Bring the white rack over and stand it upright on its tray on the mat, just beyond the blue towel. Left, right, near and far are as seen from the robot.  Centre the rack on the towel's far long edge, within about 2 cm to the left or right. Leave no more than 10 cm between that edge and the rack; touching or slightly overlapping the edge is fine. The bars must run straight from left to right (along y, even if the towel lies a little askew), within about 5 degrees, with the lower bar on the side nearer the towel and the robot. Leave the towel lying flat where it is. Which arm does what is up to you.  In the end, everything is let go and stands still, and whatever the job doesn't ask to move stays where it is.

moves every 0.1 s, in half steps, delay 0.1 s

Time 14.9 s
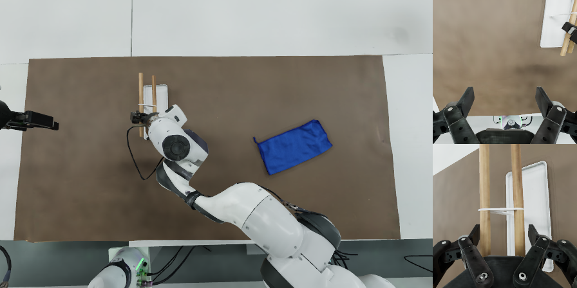C585 R430695298452576544585553502077e549631194 L378640274505600496600495502089e393582158

R490484515
R492478512
R498482506
R500490500
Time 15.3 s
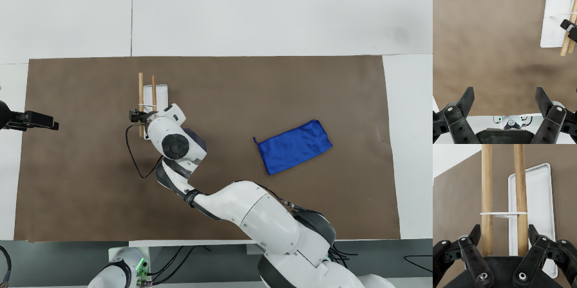C585 R429693300450574545584554503077e548634194 L378640274505600496600495502089e393582158

R503498497498500499460
R503502497498500499460
R503502497498500499460
R501500496498500499460
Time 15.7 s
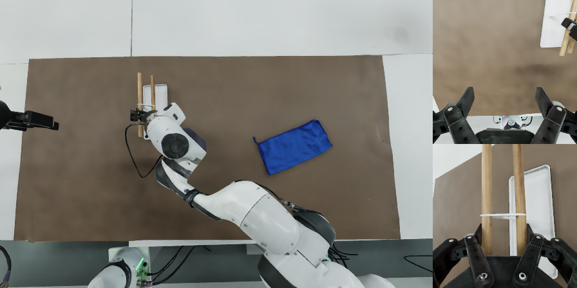C585 R429693300451574545584554503066e548634194 L378640274505600496600495502089e393582158

R501500496498500499460
R501500496498500499460
hold
hold
hold
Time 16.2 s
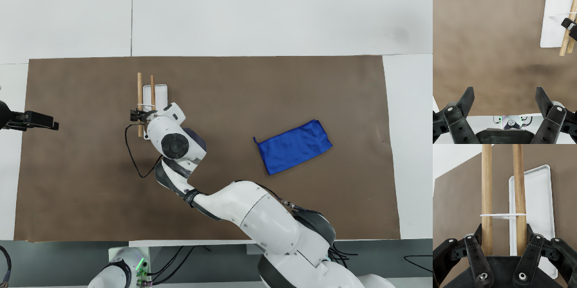C585 R429693300451574545584554503066e548634194 L378640274505600496600495502089e393582158

hold
R501476498
R503452497
R530426502500502500490
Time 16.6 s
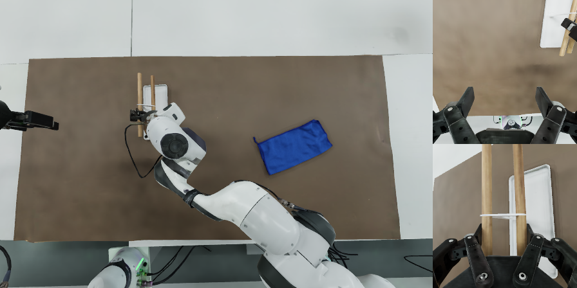C585 R429692299452576544585553502066e548632194 L378640274505600496600495502089e393582158

R557402508502506501490
R584408513503514503490
R610428514503522503490
R621450511502528501490
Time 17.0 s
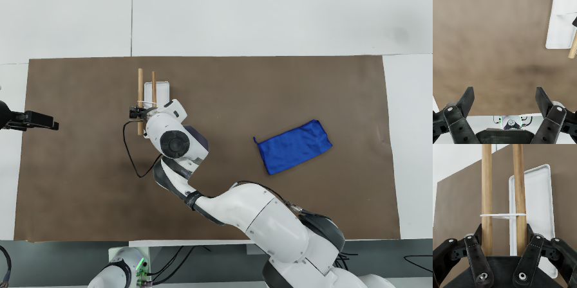C585 R438683302455576547585552497066e552624192 L378640274505600496600495502089e393582158

R595466504502522504490
R592476501503526503490
R591478500505530504490
R597478502506534505490
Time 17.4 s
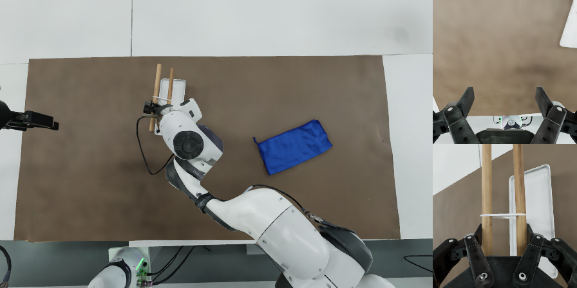C585 R449682303461577550584552487066e555615189 L378640274505600496600495502089e393582158

R604478503507536504490
R609476503507536504490
R609476503507534504490
R609476503507534504490
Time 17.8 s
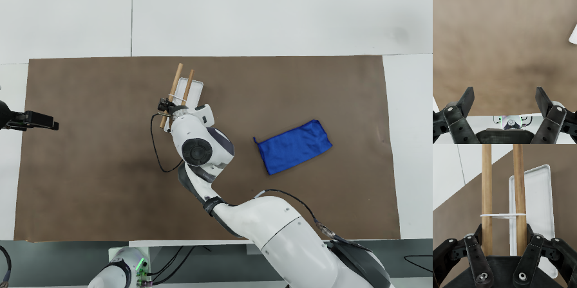C585 R463683305471577557581552472066e557609184 L378640274505600496600495502089e393582158

R608476502507536504490
R603478500507534504490
R603478500507534504490
R603480500507534504490
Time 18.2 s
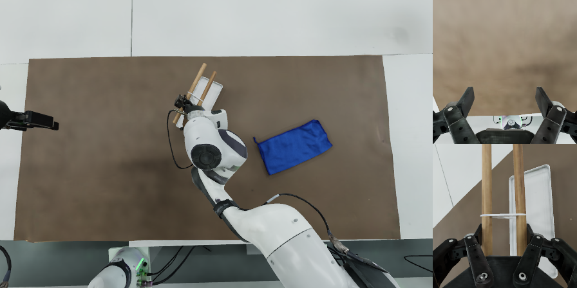C585 R478684306482577562574552458066e558604179 L378640274505600496600495502089e393582158

R601480501507534504490
R603480500506534502490
R605480499506534502490
R602480499504532501490
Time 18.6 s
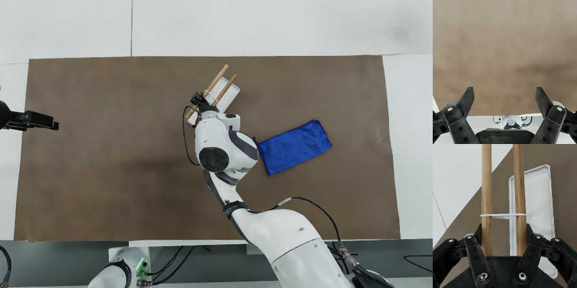C585 R495684308496576565564552444066e558601175 L378640274505600496600495502089e393582158

R602482499506532502490
R602482499506534502490
R599482499506534502490
R601484501504534501490
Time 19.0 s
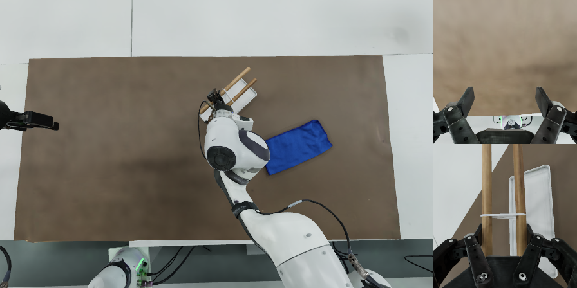C585 R508685309506576565554552434066e559599173 L378640274505600496600495502089e393582158

R601482501504532501490
R598482504506532502490
R598482504506532502490
R601482503506532502490
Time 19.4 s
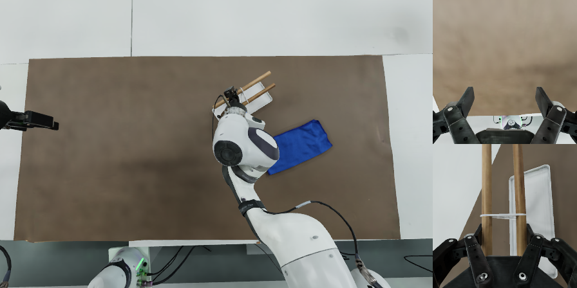C585 R522686311518576563541552425066e560598172 L378640274505600496600495502089e393582158

R597482502506532500490
R598482504506532500490
R600482505506534500490
R597484505507532501490
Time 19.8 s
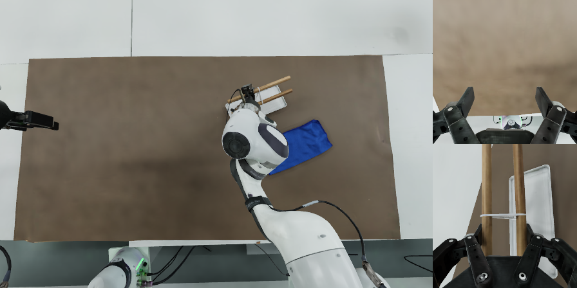C585 R537686311529576558527551419066e560597172 L378640274505600496600495502089e393582158

R597484508507530501490
R596486509507526501490
R589488511507522501490
R576488511507518501490
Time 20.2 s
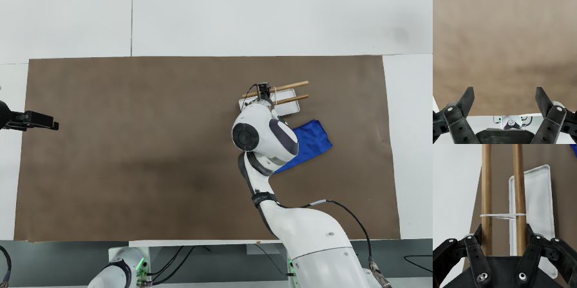C585 R550686312538576553515552416066e561597172 L378640274505600496600495502089e393582158

R565490511507512501490
R553488512506508500490
R546488511506504500490
R540486512506502500490
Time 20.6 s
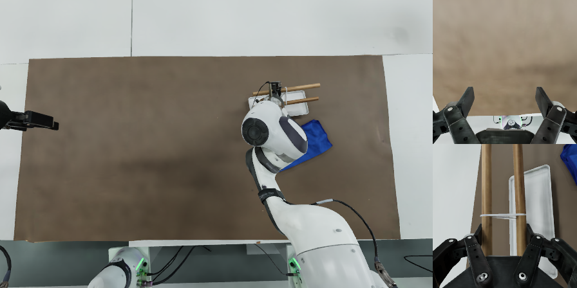C585 R558687312541576551510552415066e562597173 L378640274505600496600495502089e393582158

R535486512507500501490
R530486511507500501490
R528484511507498501490
R526484512507498501490
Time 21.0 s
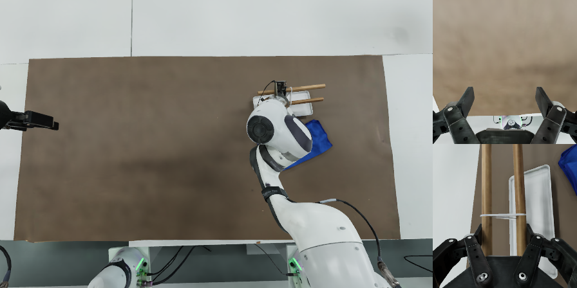C585 R562687313543575550509551415066e563597174 L378640274505600496600495502089e393582158

R526484512507498501490
R519484512507496501490
R515482510507496501490
R509482511507496501490
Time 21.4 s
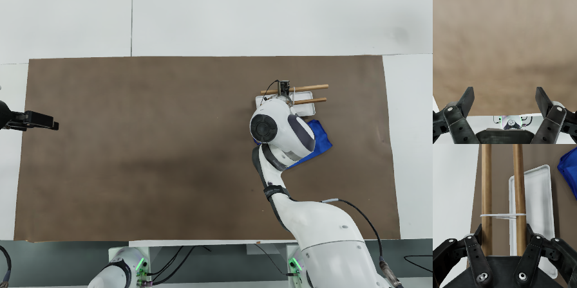C585 R565688313543575549508551415066e563597174 L378640274505600496600495502089e393582158

R508482509507496501490
R508482509507496501490
R508482509507496501490
R508484509506496502490
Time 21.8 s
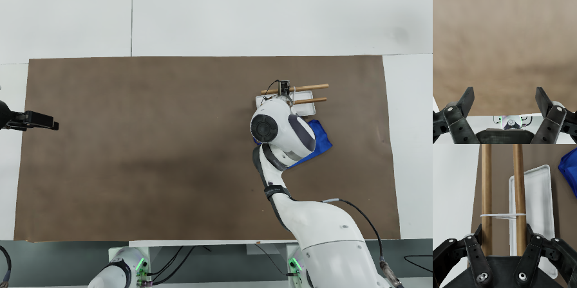C585 R565687314543575551508553415066e564596174 L378640274505600496600495502089e393582158

R507486504
R503492500
R498498496
R494502498
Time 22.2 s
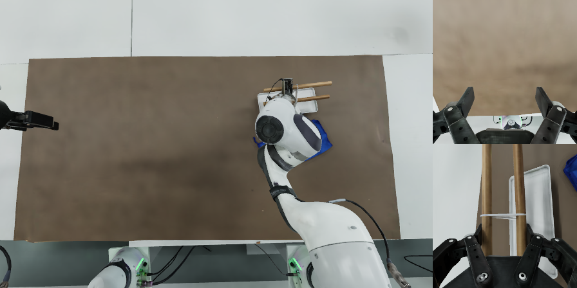C585 R566685314542574552509554416066e565595174 L378640274505600496600495502089e393582158

R493504499
R494504500
R499504502
R502502504
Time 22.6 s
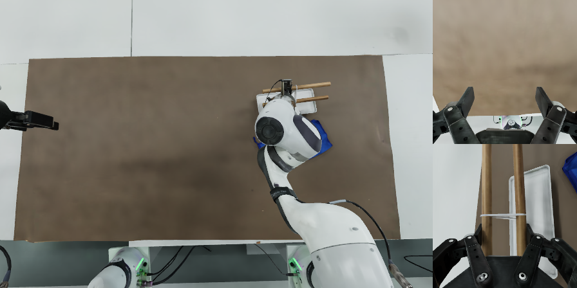C585 R565685314541575552509554416066e566595173 L378640274505600496600495502089e393582158

R505500504
R503500503
hold
hold
hold
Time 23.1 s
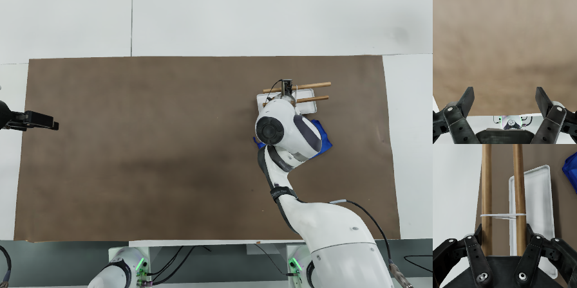C585 R565685314541575552509554416066e566595174 L378640274505600496600495502089e393582158

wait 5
R500512500
R501526498503500497490
R503536497504500498490
R504546495506500500490
R502542494
R502536494
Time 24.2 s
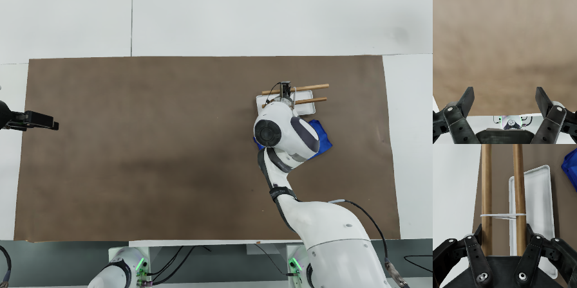C585 R566690313541574553509555417066e564596174 L378640274505600496600495502089e393582158

R503520497
R503510500
hold
hold
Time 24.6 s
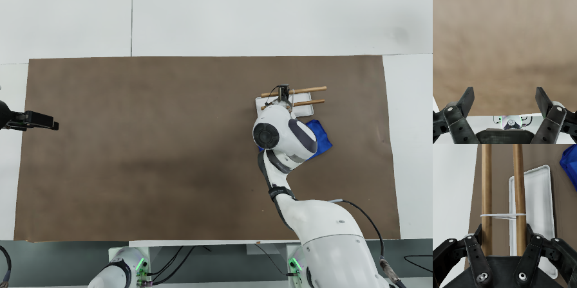C585 R566693313541574553509555417066e563597175 L378640274505600496600495502089e393582158

R503500500504502498523
R503500500504502498523
R503502500503500500523
R501502498501500498517
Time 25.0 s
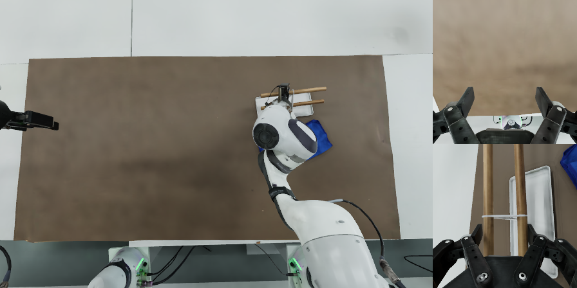C585 R566692313541573554509556418084e563597174 L378640274505600496600495502089e393582158

R501510496500500500505
R501514493
R500514494
R501508496
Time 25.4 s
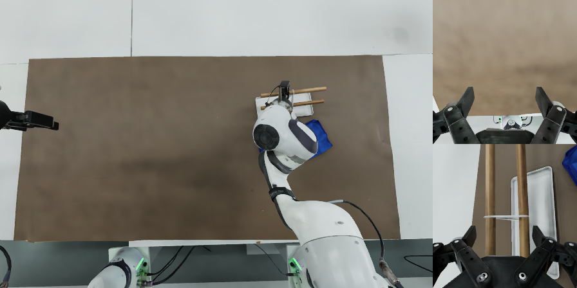C585 R566693313542573555509557418089e563597174 L378640274505600496600495502089e393582158

R500504497
hold
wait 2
R491482486
R480464474
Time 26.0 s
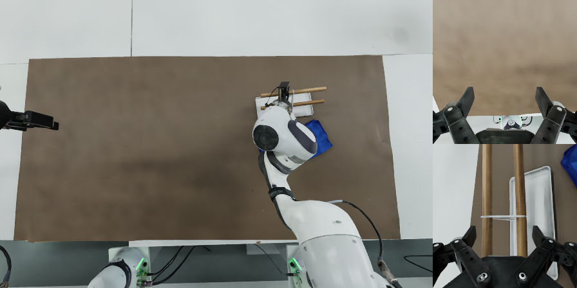C585 R566693313542572555509557418089e562597173 L378640274505600496600495502089e393582158

R469438459
R464416444
R465396437
R470382434495500503500
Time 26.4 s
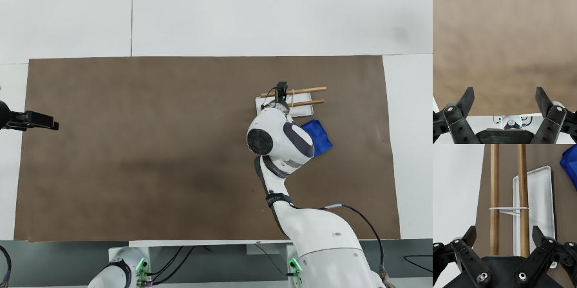C585 R560684309543571556510558419089e564594169 L378640274505600496600495502089e393582158

R478386441495500503500
R487394448493500505500
R495428463495500503500
R500456476
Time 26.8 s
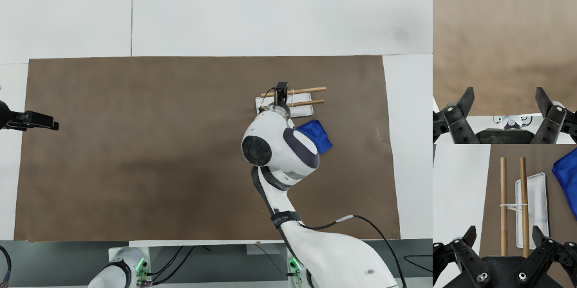C585 R557669303542572555509557419089e571588163 L378640274505600496600495502089e393582158

R503478487
R505488491
R504490493
R504490493
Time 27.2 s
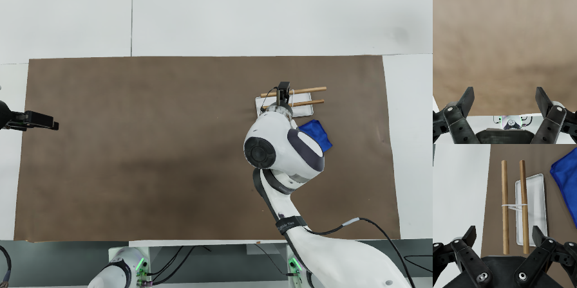C585 R557667302542572555508557418089e574586162 L378640274505600496600495502089e393582158

R501490493
R498490493
R497492495
R497494497
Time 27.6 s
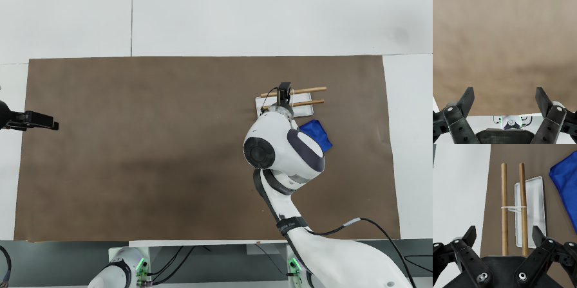C585 R557666301543572554509557418089e575586162 L378640274505600496600495502089e393582158

hold
hold
hold
R502504501
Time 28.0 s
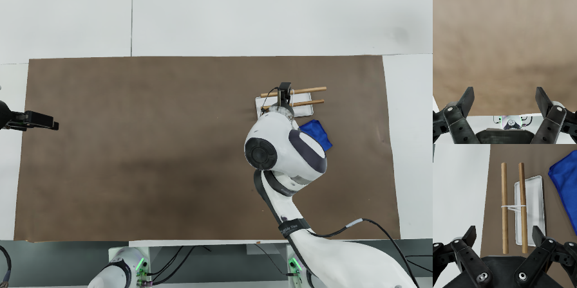C585 R557666301542573554509556418089e576585161 L378640274505600496600495502089e393582158

R502504501
R503504503
R503504503
R503504503
R503504503
R502502501
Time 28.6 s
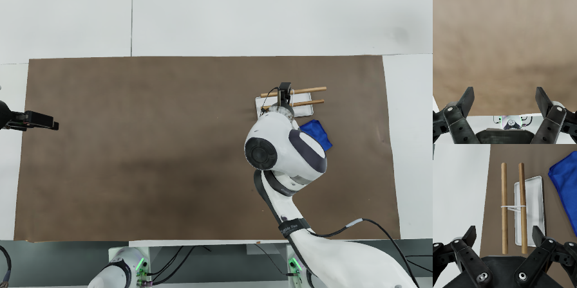C585 R557666301542573554509556418089e576585161 L378640274505600496600495502089e393582158

hold
hold
hold
hold
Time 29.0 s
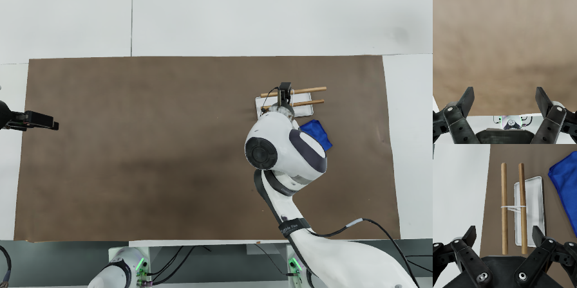C585 R557666301542573554509556418089e576585161 L378640274505600496600495502089e393582158

hold
hold
hold
hold
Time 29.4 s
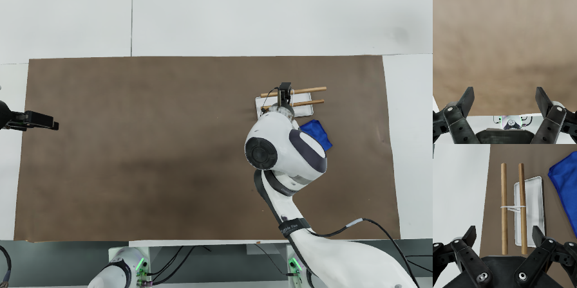C585 R557666301542573554509556418089e576585161 L378640274505600496600495502089e393582158

hold
hold
hold
hold
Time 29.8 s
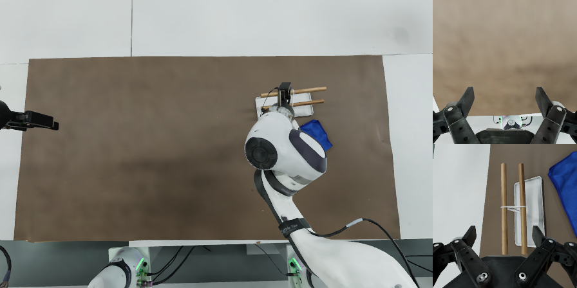C585 R557666301542573554509556418089e576585161 L378640274505600496600495502089e393582158

done
